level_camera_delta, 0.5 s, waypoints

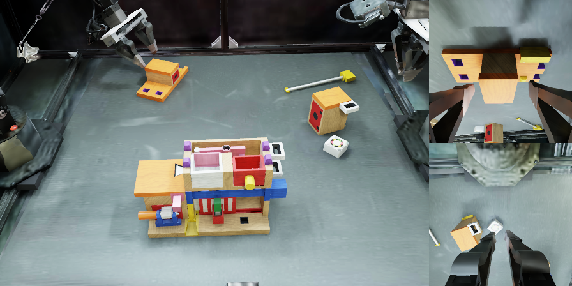R 323 376 557, 0 100 0, -2 0 -100, 11. L -191 516 864, 46 87 -18, 37 -1 93, 60. Camera 586, -2 70 72, 100 3 0

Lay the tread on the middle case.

R500500500500500500499 L506504496499500499501
